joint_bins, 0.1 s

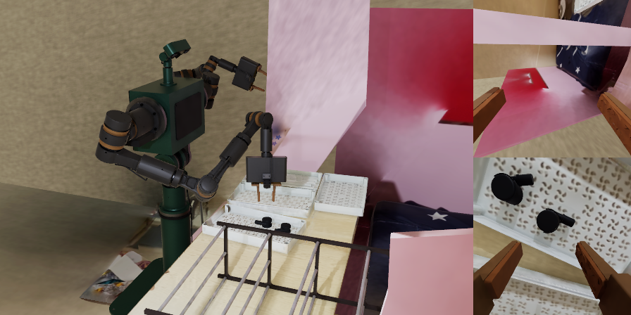R joints 157 -105 44 74 34 -134 -53, 475 -202 102, 8 -21 -98, -94 -34 -1, 44. L joints 16 -42 73 152 51 63 34, 254 497 373, 94 1 -35, -35 2 -94, 72. Camera 897 -1678 814, -32 88 -34, 94 34 0

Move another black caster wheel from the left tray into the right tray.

129 127 127 127 128 127 129 152 128 128 128 128 128 128 128 252
